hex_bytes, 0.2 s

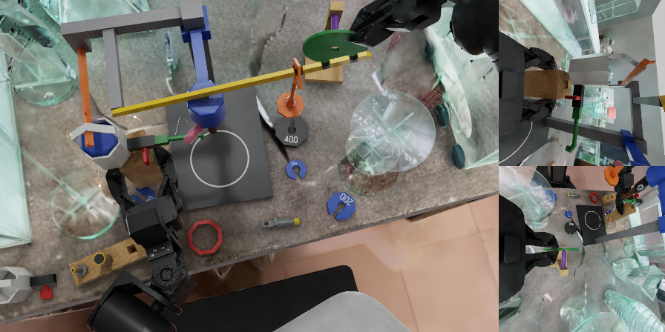R 186 789 421, -50 86 0, 4 2 100, 6. L -204 846 224, -34 22 91, 94 1 35, 60. Camera 977, 0 97 23, 100 0 0

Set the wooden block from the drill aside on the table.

800800800800800800FFF8225CA8DB8B27F37CECB6
